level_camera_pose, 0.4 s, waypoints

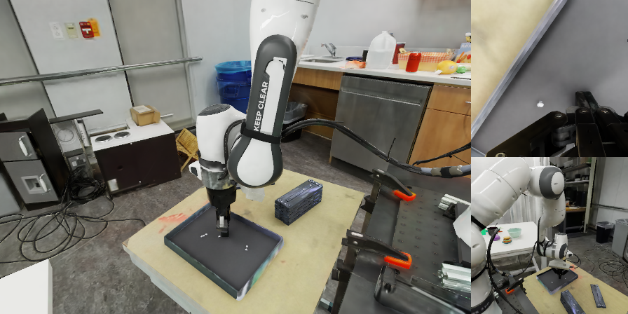R -49 491 492, 0 100 0, -1 0 -100, 4. Camera 398, -2 47 88, 100 4 0
R488623373500600500499500400004

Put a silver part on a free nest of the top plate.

R503602380500600500478500402000
